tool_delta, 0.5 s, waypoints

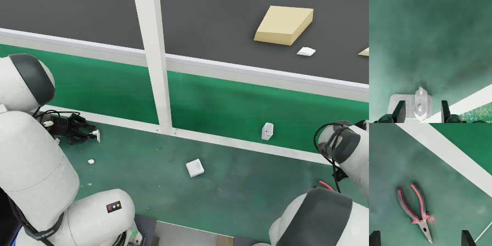R 549 776 221, 19 98 -4, 89 -15 42, 89. L -396 921 439, 71 69 16, -22 1 98, 44. Camera 950, 0 89 46, 100 0 0

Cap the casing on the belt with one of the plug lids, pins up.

R500502500500500500499 L506497505500503502501
